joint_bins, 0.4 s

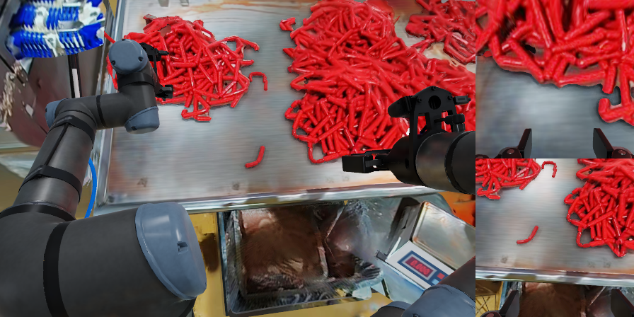R joints -72 -53 -112 -77 81 16, 377 -291 416, 49 -1 -87, 0 -100 0, 88. L joints -86 -123 -82 -42 87 11, 794 141 147, 40 -3 -92, -12 -99 -2, 62. Camera 176 31 879, 44 -15 -88, -17 -98 8

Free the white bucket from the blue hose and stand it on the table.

128 128 128 128 128 128 255 145 181 80 105 131 138 178
